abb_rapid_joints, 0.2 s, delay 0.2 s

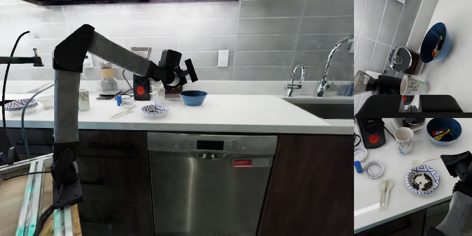R joints 3 103 76 9 -42 55, 475 162 160, 68 70 -23, 13 -42 -90, 1. Camera 52 -554 300, 51 78 -35, 83 -55 -1
MoveAbsJ [2.6,102.6,75.5,9.0,-42.0,55.2], vmax, fine, tool0;
g_MoveTo 0.6;

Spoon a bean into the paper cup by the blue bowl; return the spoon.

MoveAbsJ [-1.2,103.8,64.4,25.9,-46.6,62.1], vmax, fine, tool0;
g_MoveTo 0.0;
